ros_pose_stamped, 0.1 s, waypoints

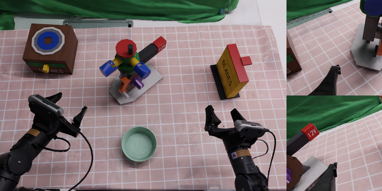R 257 -249 170, 95 17 -25, 5 -91 -41, 94. L 259 198 216, 81 -39 -44, -47 -88 -9, 75. Camera 10 -3 912, 37 -1 -93, 1 -100 1
right_pose: {position: {x: 0.2574, y: -0.2489, z: 0.1703}, orientation: {x: -0.782, y: 0.105, z: -0.585, w: 0.186}}
right_gripper: {position: 0.0937}
left_pose: {position: {x: 0.2595, y: 0.1982, z: 0.2156}, orientation: {x: 0.817, y: -0.229, z: 0.521, w: 0.092}}
left_gripper: {position: 0.0747}

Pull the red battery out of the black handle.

right_pose: {position: {x: 0.2861, y: -0.2282, z: 0.1772}, orientation: {x: -0.769, y: 0.126, z: -0.585, w: 0.225}}
right_gripper: {position: 0.0883}
left_pose: {position: {x: 0.2920, y: 0.1701, z: 0.2275}, orientation: {x: 0.816, y: -0.261, z: 0.501, w: 0.125}}
left_gripper: {position: 0.0677}
